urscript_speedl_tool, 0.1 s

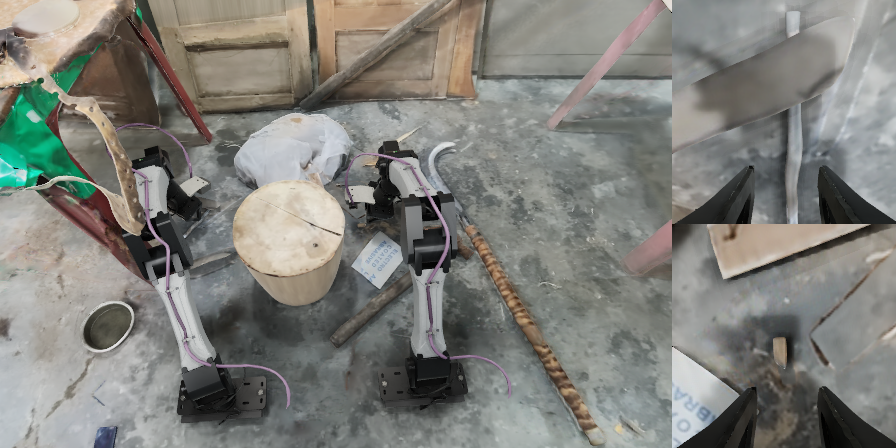R 76 910 584, -33 94 2, -1 -2 100, 35. L -446 925 600, 7 99 10, 85 -1 -52, 36. Camera 968, -2 85 52, 100 2 0

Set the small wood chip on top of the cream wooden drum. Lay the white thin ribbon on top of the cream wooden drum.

speedl(in_tool([0.003, -0.001, 0.049, 0.00, 0.00, 0.00]), a=5) # right
rq_move(156) # right
speedl(in_tool([-0.016, 0.001, 0.038, 0.03, -0.17, -0.01]), a=5) # left
rq_move(156) # left
